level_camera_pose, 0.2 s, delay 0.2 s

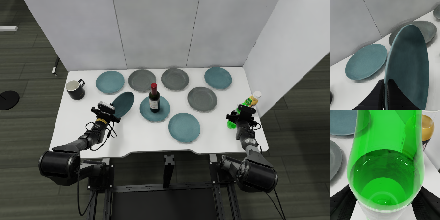R 407 882 470, 25 58 78, 95 0 -30, 60. L -262 861 498, 10 39 91, 89 38 -26, 3. Camera 1032, 2 87 49, 100 -2 0
R602720368525558578595500470060 L435715375510539591589538474003

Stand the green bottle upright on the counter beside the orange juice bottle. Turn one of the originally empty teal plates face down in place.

R610715371534549580592501461044 L435714384508535593511593465000
